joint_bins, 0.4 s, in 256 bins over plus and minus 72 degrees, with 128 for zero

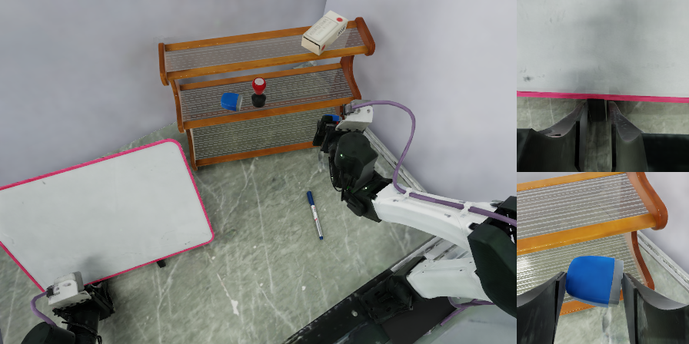R joints 6 86 35 41 37 9, 415 -362 168, 84 -53 -13, -54 -84 -6, 52. L joints 12 101 26 45 19 11, 383 335 19, 88 -13 -45, -15 -99 0, 16. Camera 153 10 767, 36 -21 -91, -51 -86 0

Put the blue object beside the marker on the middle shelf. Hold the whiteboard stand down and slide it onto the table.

126 149 161 119 115 124 84 128 128 128 128 128 128 0
